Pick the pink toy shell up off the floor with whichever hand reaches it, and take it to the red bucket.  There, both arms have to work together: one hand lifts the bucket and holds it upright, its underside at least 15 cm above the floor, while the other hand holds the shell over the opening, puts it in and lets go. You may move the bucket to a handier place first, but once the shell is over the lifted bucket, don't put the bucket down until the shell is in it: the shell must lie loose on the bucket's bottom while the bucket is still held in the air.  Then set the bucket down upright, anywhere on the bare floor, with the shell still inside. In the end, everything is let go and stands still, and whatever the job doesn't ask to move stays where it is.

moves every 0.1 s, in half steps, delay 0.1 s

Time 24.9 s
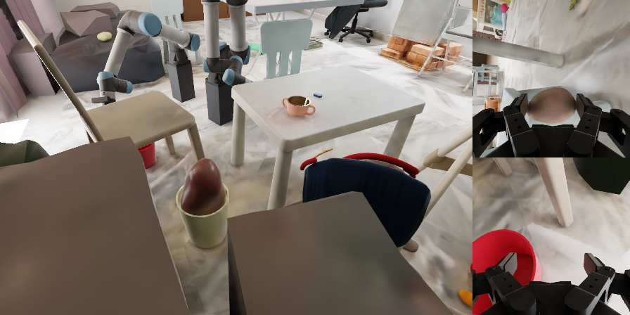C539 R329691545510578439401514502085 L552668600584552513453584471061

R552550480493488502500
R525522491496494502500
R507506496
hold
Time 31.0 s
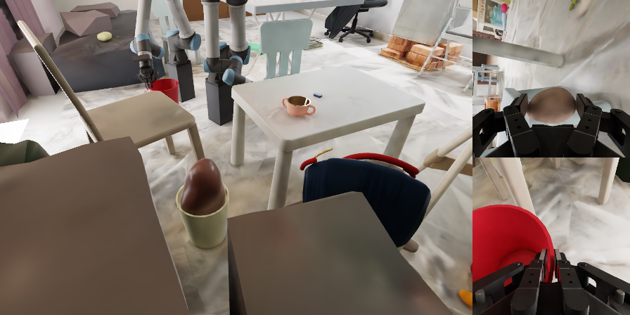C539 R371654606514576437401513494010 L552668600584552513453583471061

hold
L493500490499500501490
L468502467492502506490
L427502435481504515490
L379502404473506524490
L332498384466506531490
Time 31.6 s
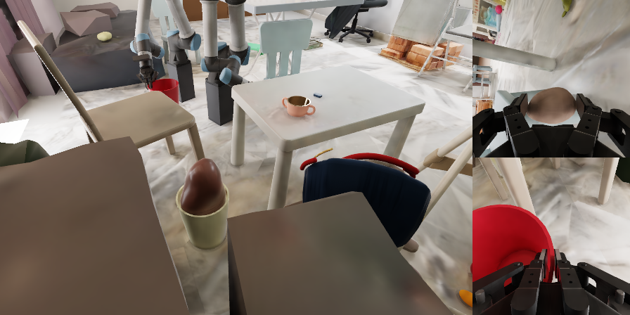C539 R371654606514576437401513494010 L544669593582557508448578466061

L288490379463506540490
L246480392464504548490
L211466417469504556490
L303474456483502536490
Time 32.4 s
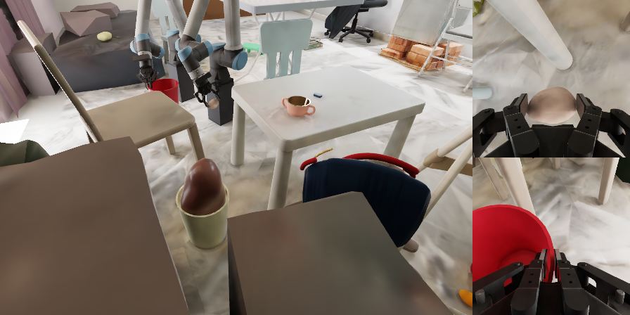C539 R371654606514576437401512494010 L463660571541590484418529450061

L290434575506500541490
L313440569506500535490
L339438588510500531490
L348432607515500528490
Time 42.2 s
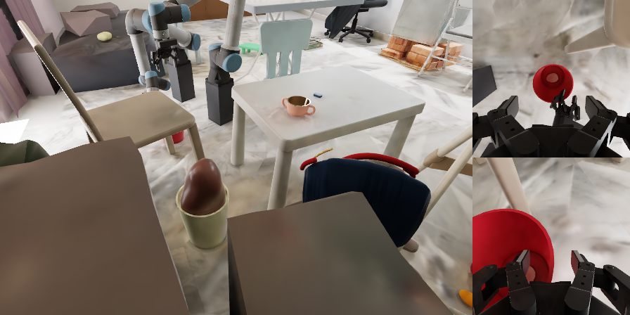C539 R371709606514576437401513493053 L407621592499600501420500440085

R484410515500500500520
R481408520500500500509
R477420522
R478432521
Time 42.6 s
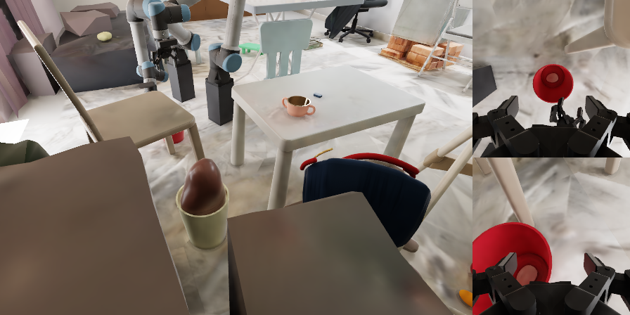C539 R368693609514577437401513494084 L407621592499600501420500440085

R486462512
R495482506
hold
hold
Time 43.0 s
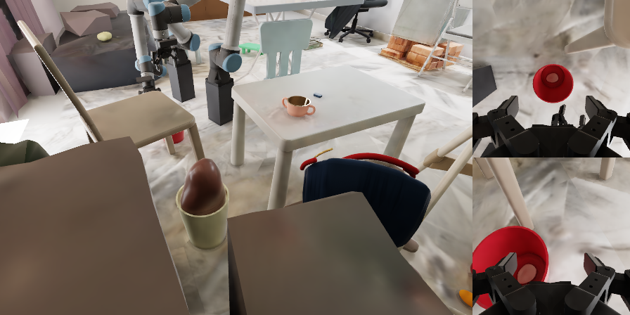C539 R365687611514577437401512494084 L407621592499600501420500440085

hold
hold
hold
hold
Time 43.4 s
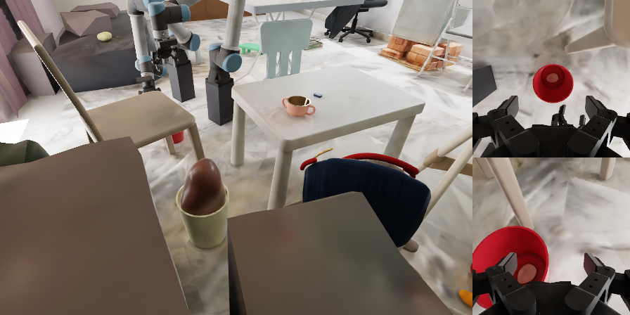C539 R366687611514576437401513494084 L407621592499600501420500440085

hold
hold
hold
hold
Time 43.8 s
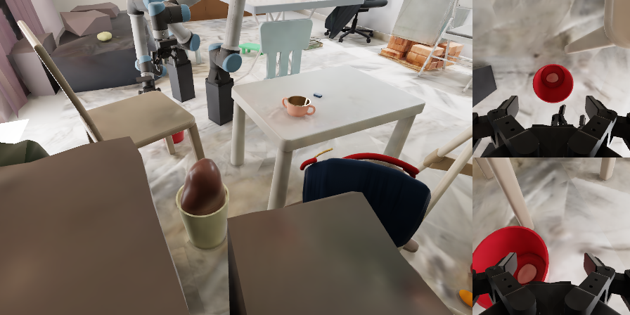C539 R366687611514576437401513494084 L407621592499600501420500440085

hold
hold
hold
hold
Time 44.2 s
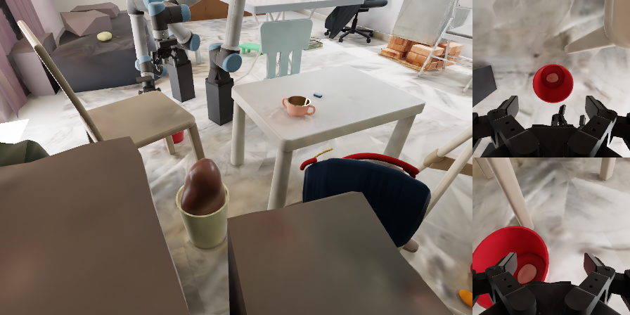C539 R366687611514576437401513494084 L407621592499600501420500440085

done
